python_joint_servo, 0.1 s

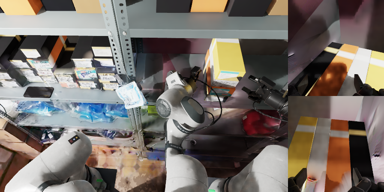R joints 53 -71 -104 -147 30 145 -43, 480 -415 119, 67 74 -5, 3 -9 -100, 89. L joints 50 -79 -100 -123 -151 154 -26, 489 -188 119, 76 -50 -41, 43 -8 90, 89. Camera -93 11 806, 55 7 -83, 9 -100 -3
right.servo_j([0.932, -1.244, -1.814, -2.562, 0.526, 2.531, -0.752])
right.gripper.move(0.089)
left.servo_j([0.881, -1.371, -1.754, -2.146, -2.637, 2.694, -0.460])
left.gripper.move(0.089)

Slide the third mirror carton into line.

right.servo_j([0.909, -1.236, -1.810, -2.578, 0.522, 2.524, -0.753])
left.servo_j([0.857, -1.387, -1.750, -2.167, -2.622, 2.687, -0.491])
